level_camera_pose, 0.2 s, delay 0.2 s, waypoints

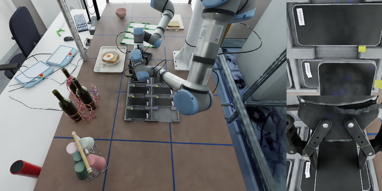R -42 907 914, 0 89 -46, -100 3 4, 88. L -44 909 853, 2 94 34, -100 0 5, 76. Camera 995, -1 82 58, 100 1 0
R489727479500589454400503504088 L489727463502594534400500505076

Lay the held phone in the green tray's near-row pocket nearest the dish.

R490727472499589454400501504087 L489727463502594534400500506036
